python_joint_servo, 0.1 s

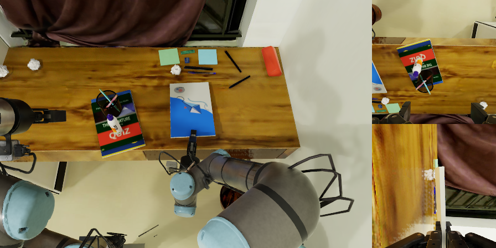R joints 126 -65 128 -52 133 -83, 457 -35 69, 98 -13 -14, 14 -1 99, 7. L joints 73 -127 112 -102 -83 -15, 363 369 419, 47 -1 -88, 1 100 -1, 87. Camera 64 18 1011, 42 -2 -91, -1 -100 2
right.servo_j([2.193, -1.140, 2.241, -0.905, 2.313, -1.441])
right.gripper.move(0.007)
left.servo_j([1.274, -2.222, 1.959, -1.777, -1.442, -0.257])
left.gripper.move(0.087)

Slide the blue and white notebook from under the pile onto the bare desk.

right.servo_j([2.177, -1.162, 2.202, -0.747, 2.283, -1.373])
right.gripper.move(0.002)
left.gripper.move(0.088)
